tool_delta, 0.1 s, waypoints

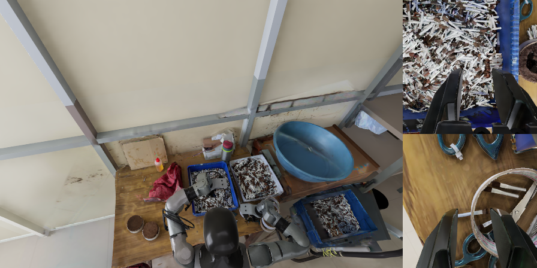R 253 1047 347, -34 94 3, 11 1 99, 28. L 65 930 427, 34 94 2, 6 0 -100, 28. Camera 1079, 0 74 68, 100 0 0

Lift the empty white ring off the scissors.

R501500509501500500501 L500501500501500500499
